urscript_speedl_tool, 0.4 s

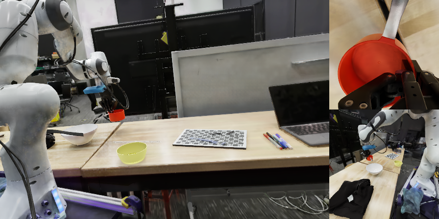R -338 280 1197, 5 100 -1, -86 5 50, 6. Camera 375, -3 23 97, 99 11 0

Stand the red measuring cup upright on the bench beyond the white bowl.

speedl(in_tool([-0.002, 0.141, 0.005, 0.01, 0.00, 0.11]), a=5)
rq_move(255)
